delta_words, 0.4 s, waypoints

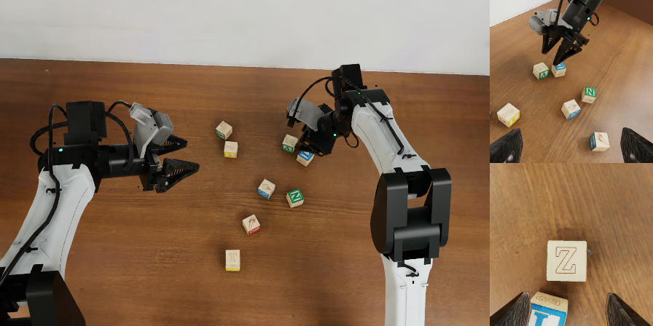R 145 848 468, -45 87 18, 41 2 91, 50. L -104 680 339, 87 41 28, 41 -26 -87, 68. Camera 906, 1 90 43, 100 -1 0

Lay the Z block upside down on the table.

R left 15 down 18 away 3 tipaway 0 open 10 L right 0 tipaway 0 close 1
